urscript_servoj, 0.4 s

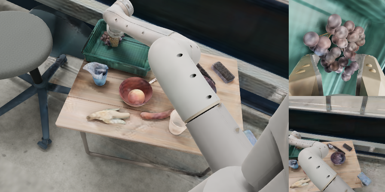R joints 42 75 30 23 -45 62 -47, 833 387 35, 43 16 -89, 85 26 45, 80. Camera -64 182 859, 57 -1 -82, 16 -98 12
servoj([0.7405, 1.3158, 0.5313, 0.4054, -0.7906, 1.0786, -0.8156])
rq_move(119)

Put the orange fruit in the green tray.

servoj([0.7234, 1.2331, 0.5451, 0.4884, -0.7985, 1.1010, -0.7899])
rq_move(118)
